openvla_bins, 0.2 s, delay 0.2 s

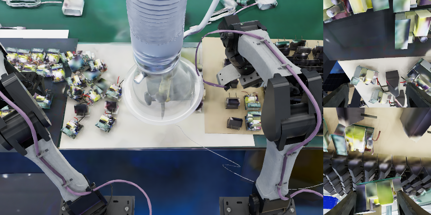R 287 -90 921, 51 31 80, -18 -87 45, 43. L -369 -13 896, 25 50 83, 16 -86 48, 60. Camera 909, 0 -41 -91

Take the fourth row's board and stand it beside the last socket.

126 110 147 127 131 126 91 123 129 139 128 127 128 167
